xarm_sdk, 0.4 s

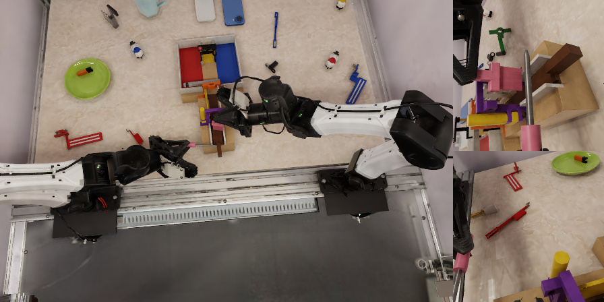R 173 -12 147, 13 92 -38, 97 -20 -15, 10. L 110 86 122, 46 -77 -45, -61 9 -79, 12. Camera -143 -11 912, 28 -2 -96, -8 -100 0
right.set_servo_cartesian([173.3, -11.5, 146.9, -158.0, -66.1, 57.8])
right.set_gripper_position(89)
left.set_servo_cartesian([110.1, 85.6, 121.6, -119.7, -25.2, -135.3])
left.set_gripper_position(110)

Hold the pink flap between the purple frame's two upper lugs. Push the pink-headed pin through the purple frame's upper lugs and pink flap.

right.set_servo_cartesian([177.8, -9.0, 146.5, -155.2, -65.1, 55.0])
right.set_gripper_position(0)
left.set_servo_cartesian([110.1, 85.6, 121.6, -119.6, -25.2, -135.4])
left.set_gripper_position(1)
